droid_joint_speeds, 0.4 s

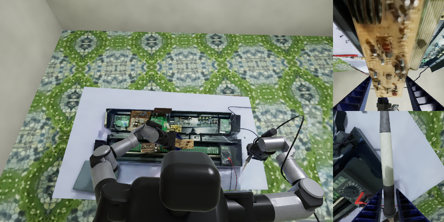R joints -19 -78 30 -86 -79 65 -44, 301 -485 161, 8 -4 -100, -62 -78 -2, 26. L joints -48 36 -56 -83 86 47 -29, 363 -45 160, 3 -65 -76, 99 -6 9, 62. Camera 8 31 1318, 45 2 -89, 4 -100 0

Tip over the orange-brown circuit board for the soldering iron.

[0.05, 0.15, 0.09, 0.42, 0.03, -0.20, -0.73, 1.00, -0.19, -0.16, -0.26, 0.05, -0.52, 0.09, -0.60, 0.79]
